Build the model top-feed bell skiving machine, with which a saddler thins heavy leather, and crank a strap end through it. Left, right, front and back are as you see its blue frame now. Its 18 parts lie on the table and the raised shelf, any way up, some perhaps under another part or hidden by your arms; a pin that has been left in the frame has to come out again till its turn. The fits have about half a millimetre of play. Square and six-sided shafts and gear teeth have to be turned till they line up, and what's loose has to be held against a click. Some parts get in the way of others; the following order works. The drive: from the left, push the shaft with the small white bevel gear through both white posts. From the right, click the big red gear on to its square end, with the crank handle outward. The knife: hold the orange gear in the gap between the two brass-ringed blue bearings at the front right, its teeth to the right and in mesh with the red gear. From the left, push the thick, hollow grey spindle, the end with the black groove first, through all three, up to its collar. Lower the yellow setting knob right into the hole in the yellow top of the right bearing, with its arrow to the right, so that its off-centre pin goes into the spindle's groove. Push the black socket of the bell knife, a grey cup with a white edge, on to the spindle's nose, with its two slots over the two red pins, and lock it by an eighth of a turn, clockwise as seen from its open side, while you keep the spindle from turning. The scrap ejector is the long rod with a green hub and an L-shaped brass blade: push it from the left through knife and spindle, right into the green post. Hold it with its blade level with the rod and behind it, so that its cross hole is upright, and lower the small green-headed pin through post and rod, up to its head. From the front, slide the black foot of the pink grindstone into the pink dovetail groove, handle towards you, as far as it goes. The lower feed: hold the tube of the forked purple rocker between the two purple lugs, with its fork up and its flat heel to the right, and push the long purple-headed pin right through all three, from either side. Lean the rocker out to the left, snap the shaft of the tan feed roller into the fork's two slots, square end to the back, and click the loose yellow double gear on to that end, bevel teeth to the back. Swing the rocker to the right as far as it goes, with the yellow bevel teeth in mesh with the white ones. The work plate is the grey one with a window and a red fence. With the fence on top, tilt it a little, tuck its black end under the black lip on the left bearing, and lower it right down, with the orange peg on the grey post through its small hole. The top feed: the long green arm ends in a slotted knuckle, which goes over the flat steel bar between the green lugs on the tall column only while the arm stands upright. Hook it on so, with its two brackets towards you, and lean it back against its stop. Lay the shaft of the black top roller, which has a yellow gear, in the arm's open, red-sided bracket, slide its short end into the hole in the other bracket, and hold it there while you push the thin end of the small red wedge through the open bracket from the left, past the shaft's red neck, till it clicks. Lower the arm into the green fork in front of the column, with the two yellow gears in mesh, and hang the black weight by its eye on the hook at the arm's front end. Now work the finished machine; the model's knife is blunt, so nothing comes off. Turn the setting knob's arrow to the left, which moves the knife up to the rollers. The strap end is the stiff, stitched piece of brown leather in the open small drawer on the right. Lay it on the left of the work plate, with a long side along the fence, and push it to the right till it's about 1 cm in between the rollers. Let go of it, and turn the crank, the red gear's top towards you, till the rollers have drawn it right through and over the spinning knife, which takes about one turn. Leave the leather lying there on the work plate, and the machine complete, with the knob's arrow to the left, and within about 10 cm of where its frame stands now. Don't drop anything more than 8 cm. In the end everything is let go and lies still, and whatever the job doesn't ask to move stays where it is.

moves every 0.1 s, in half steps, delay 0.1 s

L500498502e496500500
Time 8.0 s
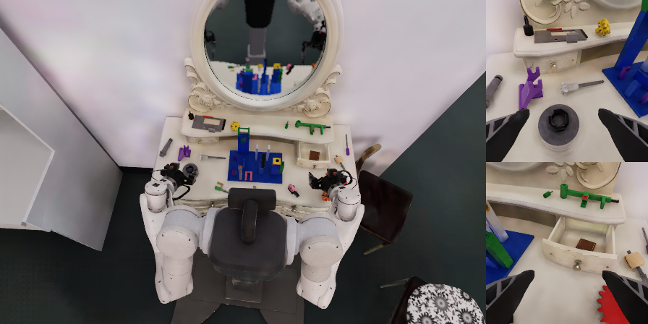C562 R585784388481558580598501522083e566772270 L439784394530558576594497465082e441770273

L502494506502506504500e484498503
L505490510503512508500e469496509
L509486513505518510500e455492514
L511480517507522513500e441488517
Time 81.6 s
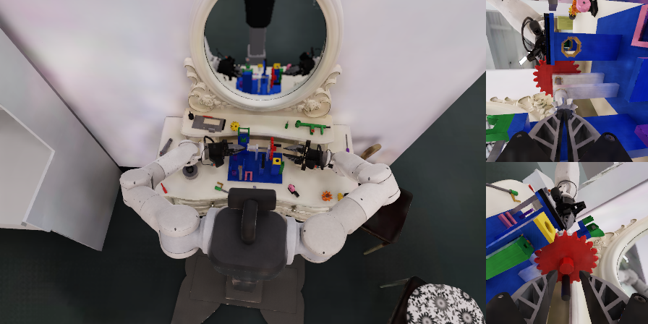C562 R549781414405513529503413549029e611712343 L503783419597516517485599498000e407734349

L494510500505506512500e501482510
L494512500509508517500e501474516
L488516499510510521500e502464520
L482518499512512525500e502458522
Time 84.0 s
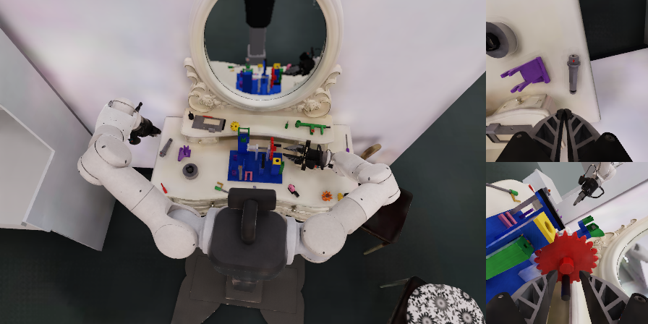C562 R549781414405513529503413549029e611712343 L404769427518595527406509532000e408672342

L490496503
L492498503
L492498503
L492498503
L492498503
L492498503
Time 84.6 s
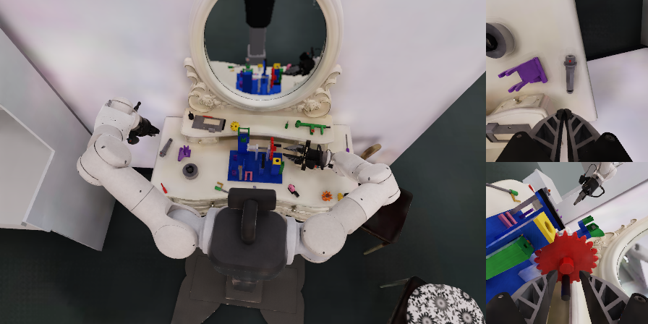C562 R549781414405513529503413549029e611712343 L403768427517595527406508532000e408671341

L496500500
hold
L498530500500500500540
L498560500500500500540
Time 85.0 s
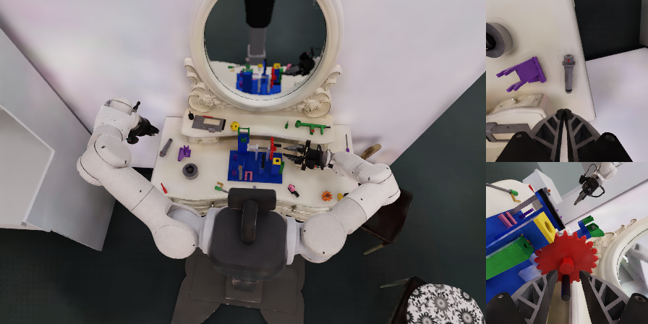C562 R549781414405513529503413549029e611712343 L402769427517595528406507532010e408672342

L500560498500500500530
L500556500500500500510
L502558502
L500558498
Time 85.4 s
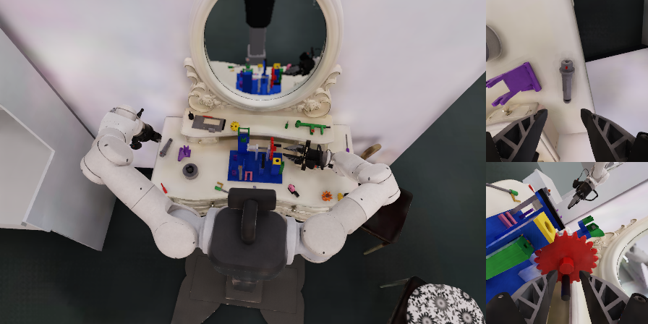C562 R549781414405513529503413549029e611712343 L402782427517595527406507532040e407677345

L500530502
L498524502
L498524504
L498528500
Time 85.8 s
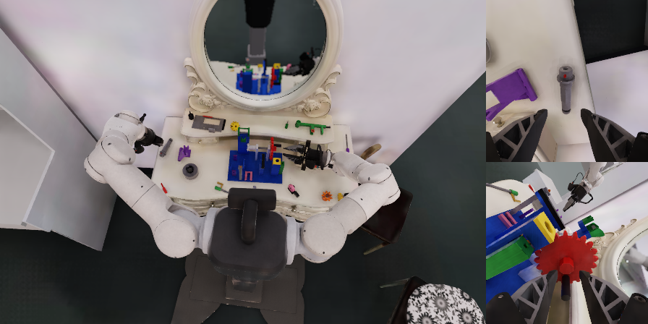C562 R549781414405513529503413549029e611712343 L402789427517595527406507532040e407681347

L500522502
L500518502
L500514502
L498512502
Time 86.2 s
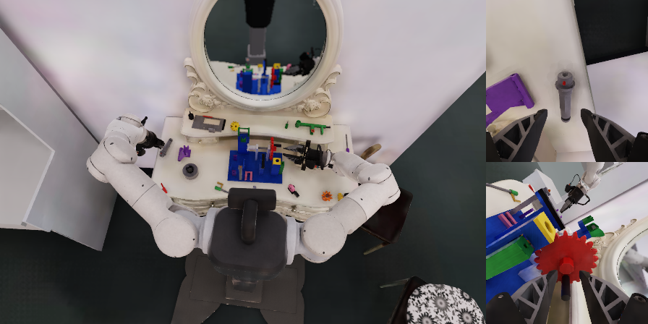C562 R549781414405513529503413549029e611712343 L402792427517595527406507532040e407684349

L498510502
L498510502
L500510502
L500508502
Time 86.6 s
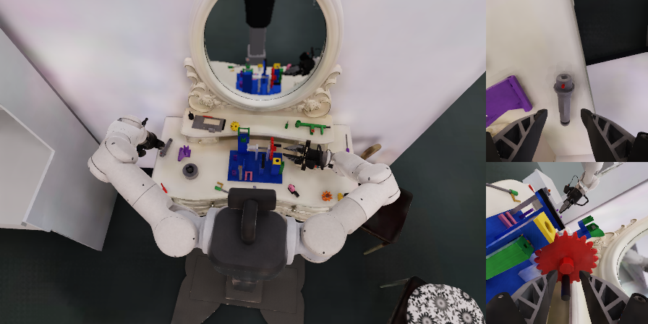C562 R549781414405513529503413549029e611712343 L402795427517595527406507532040e407685349

L500504502
hold
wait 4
L505522508493500509500
L511540513487500515500
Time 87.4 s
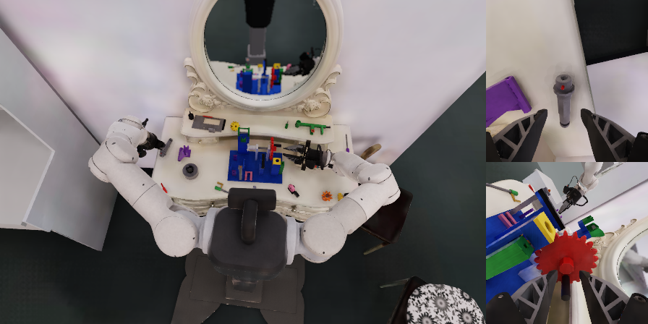C562 R549781414405513529503413549029e611712343 L402797427514596526405506531040e408686352

L515542515487502515500
L505534510493502511500
L503528508495502506500
L502522506
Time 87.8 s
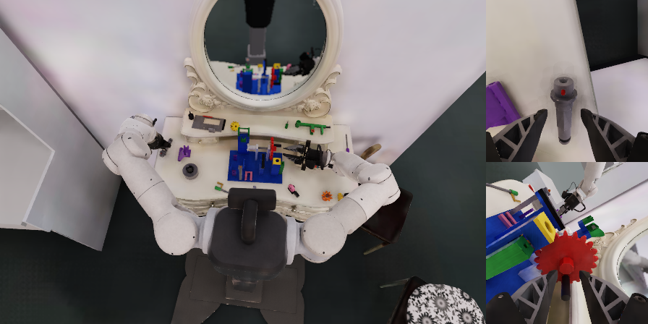C562 R549781414405513529503413549029e611712343 L404804430507598519405500532040e413691358

L504516506
L502514502
L504512502
L502510504498500502500
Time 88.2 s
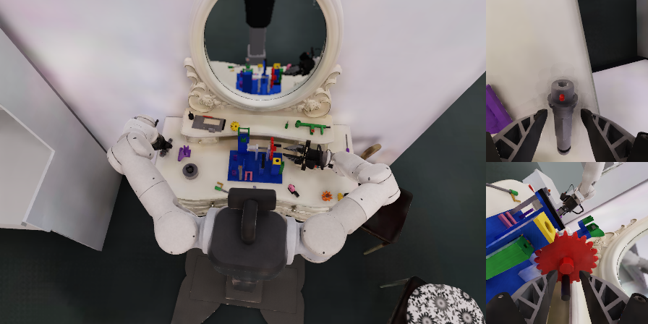C562 R549781414405513529503413549029e611712343 L404807430507598519405500532040e415694360

L502508504
L502508504
L500510500
L502508502
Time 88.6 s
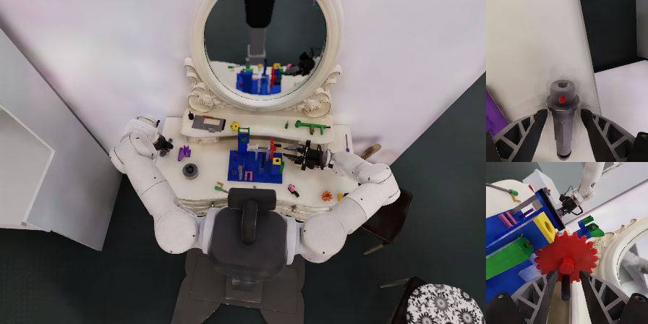C562 R549781414405513529503413549029e611712343 L404809431506598518405499532040e416695361

hold
hold
L502500500500500500460
L502500500500500500460
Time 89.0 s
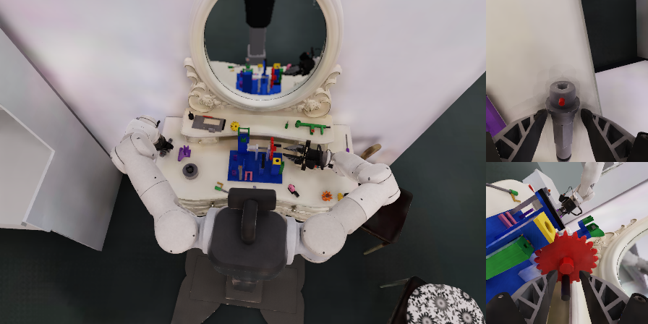C562 R549781414405513529503413549029e611712343 L404810431505598518405499532026e416696361

L502500500500500500474
L502500500500500500481
L502500500500500500481
L502500498500500498481
L502500498
hold
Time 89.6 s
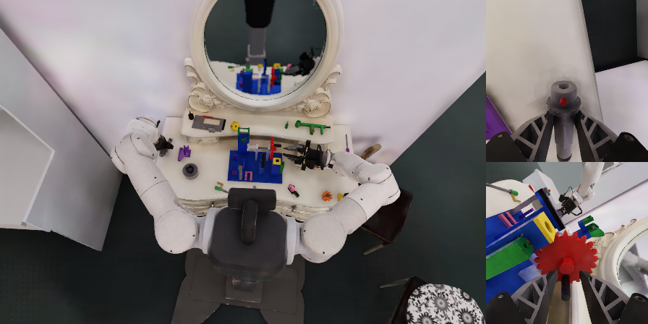C562 R549781414405513529503413549029e611712343 L404810431506598518405500532020e416696361

hold
hold
R475466492505498488507 L500472500
R451430486512494473507 L500444500
R437398485516494471505 L509428493501500494490
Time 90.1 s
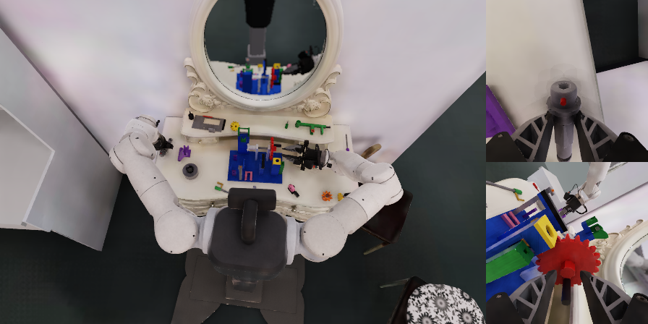C562 R544776412407522528493412546035e613705340 L405804431506598518405500532020e415692359

R436398483514494471500 L522432480499498488490
R455426484510494479500 L522456476499498488490
R473452492507496489500 L521476484499500490490
R484474495503500492500 L517488483499500490490
